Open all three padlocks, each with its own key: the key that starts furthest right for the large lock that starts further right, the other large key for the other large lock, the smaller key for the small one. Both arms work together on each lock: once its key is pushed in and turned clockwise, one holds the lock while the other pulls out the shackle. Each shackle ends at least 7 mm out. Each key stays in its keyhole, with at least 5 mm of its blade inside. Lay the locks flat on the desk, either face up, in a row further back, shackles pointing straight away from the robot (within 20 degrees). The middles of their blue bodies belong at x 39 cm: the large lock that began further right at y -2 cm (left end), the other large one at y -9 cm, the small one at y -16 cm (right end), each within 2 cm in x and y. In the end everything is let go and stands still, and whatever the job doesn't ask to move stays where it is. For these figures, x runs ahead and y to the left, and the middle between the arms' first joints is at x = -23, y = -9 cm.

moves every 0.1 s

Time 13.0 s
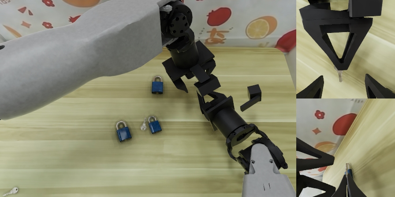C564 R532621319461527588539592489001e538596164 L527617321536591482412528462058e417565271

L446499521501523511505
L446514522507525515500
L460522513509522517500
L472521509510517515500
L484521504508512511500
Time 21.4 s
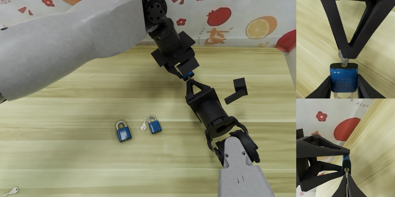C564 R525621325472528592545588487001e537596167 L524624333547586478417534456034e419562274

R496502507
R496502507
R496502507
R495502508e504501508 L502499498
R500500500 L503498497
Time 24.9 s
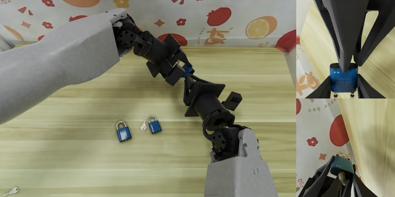C564 R524620328472533590472587460017e525597171 L525622335575566496439565454034e406570263

L498503501
R503498490500501498520 L498501502499499501490
R506496480500502496520 L498500503497498501490
R502497481502505487512e518496474 L497496506491493503490
R498505485503508478500e521496477 L496493509487488504490
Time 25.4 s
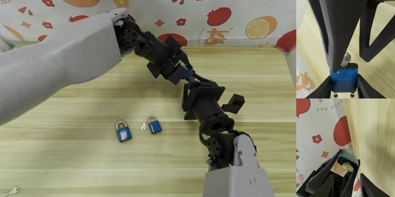C564 R524617325478533592477590462036e526596167 L526623333573568494440561448034e407570263

R493507493505507472500 L495488513485485504490
R497504500507508471500 L494488514483485504490
R492501505509506471500 L494487514482485505490
R486502506509503471500e514503509 L496486514483485505490
R489500512512502471500e519504516 L496486514483485504490
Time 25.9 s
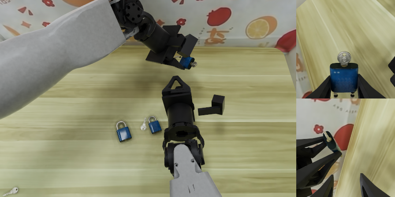C564 R516620325505525597528593474036e530596166 L524617338569572491455533417034e411570265

R494496517514501470500 L496487513483485504490
R496498527513500475500 L496489511485487504490
R494498536512499480500 L497490510487489504490
R497498539508499489500 L497494507492493502490
R502496539504500495500 L497496505497497501490
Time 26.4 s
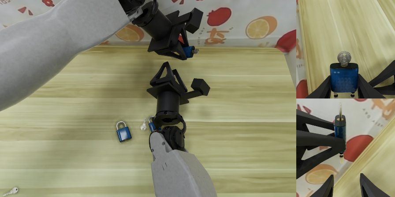C564 R513620339510506599559580489036e534598180 L524613342567573488470512405034e415568267

R503496529 L496499503
R504497523 L496500502
R502498511501500500463 L496500502
R502499504500500500463 L496500502
R502500500500500500477 L497500503
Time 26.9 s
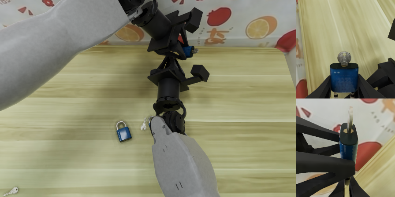C564 R513619346509504599560580491006e534599187 L523613342567573488470512405034e415568267

R503500500500500500494 L498499502
R503500500500500500494 L498499502
R503500500500501500494 L498499502
R502501500
R503500500
R502500500
R502501500
R502501499
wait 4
R499500502
R497501503501500500494
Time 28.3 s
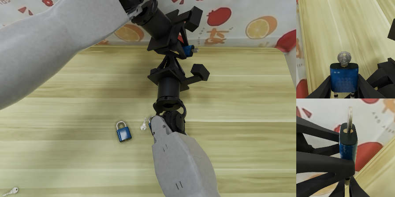C564 R513618346509504600560580491006e534599187 L523612342567573487470511405034e415568268

R495503503
R493504503
R495503502
R496502501e504500503 L501499498
R496502500e505500502 L502499498
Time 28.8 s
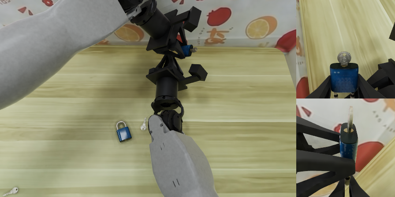C564 R513619347510503599560580492006e533599189 L523613343566574488470512405034e415568268

R498502501 L502499498
R498502501 L501500498
R498502501
R498501500
L501500499
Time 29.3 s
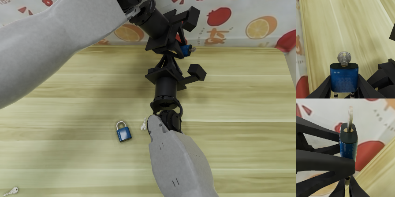C564 R512619347510503599560580492006e534599189 L522613343567574488471511405034e415568268

hold
L502500499
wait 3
R500501500500500500514
R500501500500500500514
R500500500500500500513
R499495500 L498502502
R499495500 L496503503
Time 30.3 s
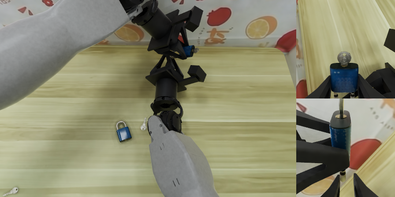C564 R512621347510504599560580490019e534599189 L523612342567573487470511405034e415568268

R499497500 L496502502
L497502501
R499499491500499500519 L498501501
R499498482500499500519
R501499467501500500511
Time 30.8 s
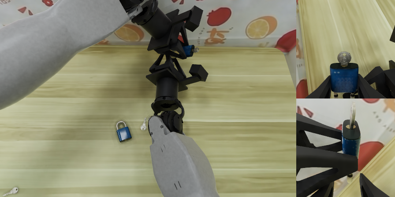C564 R513617345510503599559580492036e535599186 L523612342567573487470511405034e415568268

R501503455 L499502500
R504504452501498500500
R508502455502497500500
R512500466
R513500475501499500500
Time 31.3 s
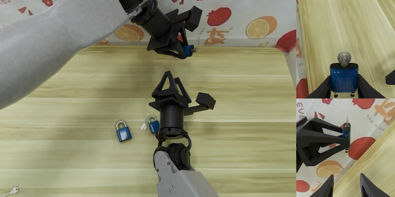C564 R514616326507499600560580497036e540597170 L523612342567573487470511405034e415568268

R507500487
R503502494
R501502497
R500502498
R500502498
R500502498
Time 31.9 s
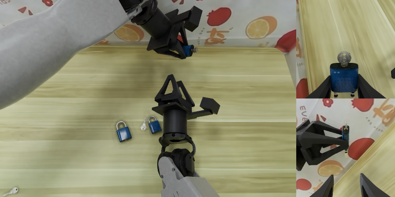C564 R515616324506498600560580498036e542596167 L523612342567573487470511405034e415568268

hold
L499500500501501500490e500501499
L496501499503504500490e500502498
L492502497506510501490e500503497
L487504496510516502490e501504496
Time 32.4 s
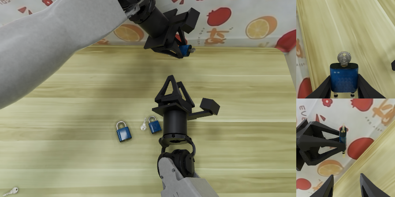C564 R515616324506499600560580498036e542596167 L521612343565575487461518410034e415569267

L481507495512520504490e501506494
L475512494513522507490e501507493
L468517494514525510490e501508492
L460519496514527512490e501508491
L454519500513526514490e502509491
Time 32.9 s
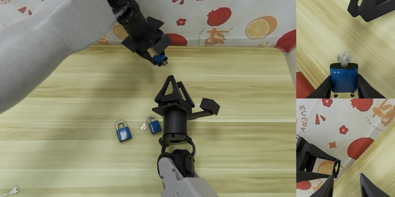C564 R515616324506499600560580498036e542596167 L503620342544588483424526441034e415572264

L450520503513525517490e502508490
L448518505512525518490e502508491
L449515507510523518490e502507492
L453511509508519517490e502506493
L459508509507516516490e502505494
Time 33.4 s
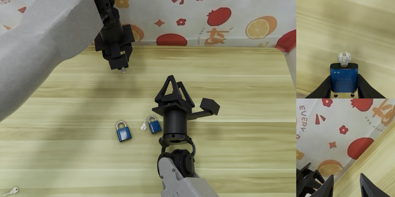C564 R515616324506499600560580498036e542596167 L476629347508599490402506479034e415575260

L469504507505512512490e502504495
L483501504503507507490e502503497
L495499502501503503490e502501499
L501498501
L502498501
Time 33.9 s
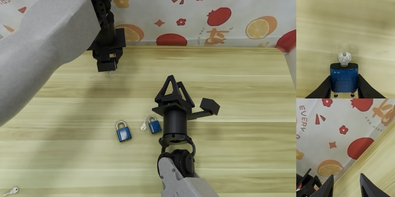C564 R515616324506499600560580498036e542596167 L469630348498600493401498488034e415576258

L500498501
L500498501
L500498501
hold
hold
L500511500
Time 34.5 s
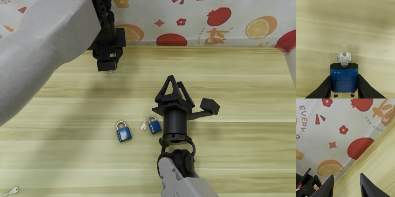C564 R515616324506499600560580498036e542596167 L470630348498600493401497489034e415576258

L500522499500500499490
L501521498e489494506
L498516497e484489509
L495510499
L488501508501497502490
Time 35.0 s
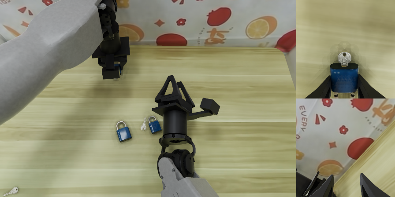C564 R515616324506499600560580498036e542596167 L471637347500600493401499490034e413574260

L494501504500498501520e490491508
L498503499499499500520e491493506
L497501501500500500518
L495500503
L497502500
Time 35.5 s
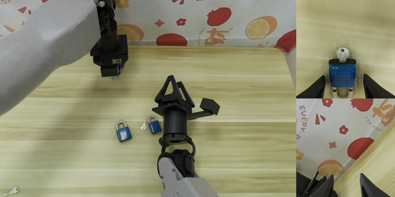C564 R515616324506499600560580498036e542596167 L470637348499600493401498489052e411572262

L499502499
L499502499
hold
hold
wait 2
L501490500
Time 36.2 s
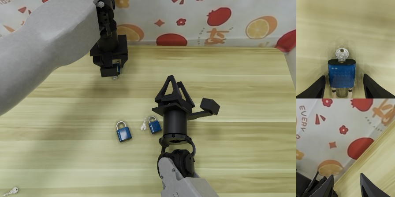C564 R515616324506499600560580498036e542596167 L470637348499600493401498488052e410572262

L502481500500499499500
L513469500503493496481e483489507
L523461501505487493480e481488507
L526463503507485492489
L527471503507483491500
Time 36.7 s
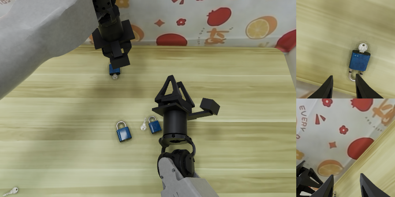C564 R515616324506499600560580498036e542596167 L478622348509600500405509470031e405570264

L526485498505487492500
L522494493503491494500e499503496
L514500493501496497500e498500499
L504500498
L497498503
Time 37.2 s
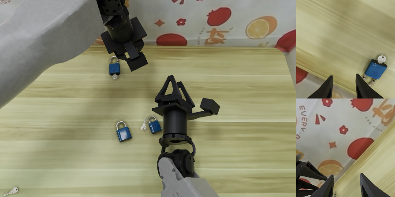C564 R515616324506499600560580498036e542596167 L486621345516599504410517460031e406571262

L497498503
L499497502
L499498501
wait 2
L500500500e500500500
L501500499e500501499
L502500497500499499500e501503497
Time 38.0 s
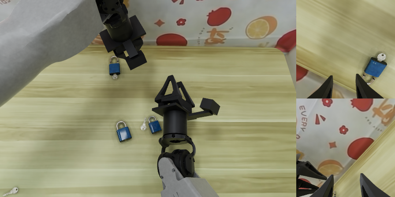C564 R515616324506499600560580498036e542596167 L486620346516599505410517460031e405571262

L503501495e502505494
L504501493500498498500e503507493
L506504490499498498500e503509490
L506507487498497498500e504510488
L507506486498497498500e505511487
